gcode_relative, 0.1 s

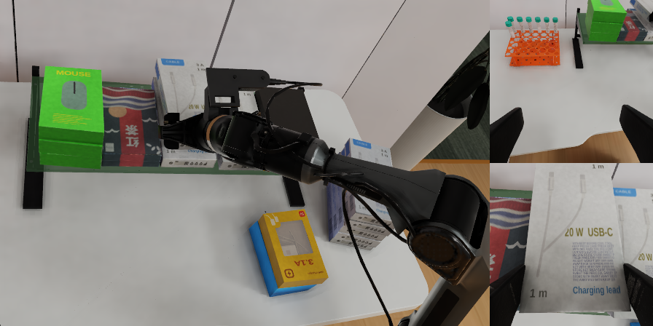R 411 -62 209, 68 -1 -74, -1 -100 0, 92. L 101 293 267, 84 -13 -53, -12 -99 6, 100. Camera -110 200 859, 52 -38 -76, -25 -92 29

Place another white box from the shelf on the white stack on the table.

T1 G91 G1 X-8.1 Y-22.9 Z8.1 A-0.2 B0.0 C1.4 S70.1
